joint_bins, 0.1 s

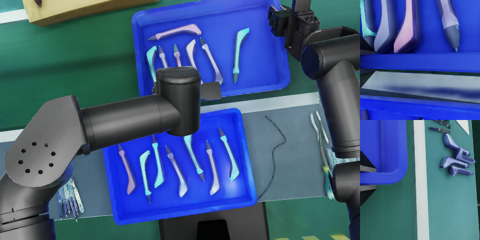R joints -37 -20 19 -61 -38 45 -9, 646 -283 75, 68 5 -73, 0 -100 -7, 17. L joints -85 8 -116 -85 47 75 -30, 419 83 78, 3 27 -96, -100 0 -3, 17. Camera 320 -30 861, 5 10 -99, -12 -99 -10

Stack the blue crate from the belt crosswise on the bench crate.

128 126 127 116 124 139 126 0 128 134 141 116 138 144 139 0
